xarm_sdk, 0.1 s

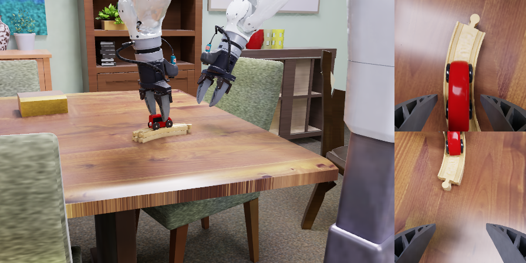R 514 -7 79, 8 49 -87, 99 -16 -1, 54. L 530 158 57, -2 -17 -99, -99 12 0, 45. Camera -302 807 313, 70 -66 -27, -69 -73 1
right.set_servo_cartesian([514.3, -6.7, 78.7, -179.6, -29.8, 80.3])
right.set_gripper_position(555)
left.set_servo_cartesian([530.1, 158.4, 57.2, 179.9, -9.7, -96.8])
left.set_gripper_position(459)

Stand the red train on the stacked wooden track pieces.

right.set_servo_cartesian([514.3, -6.6, 78.6, -179.7, -29.8, 80.4])
right.set_gripper_position(558)
left.set_servo_cartesian([529.5, 159.6, 64.4, 180.0, -9.7, -96.7])
left.set_gripper_position(473)
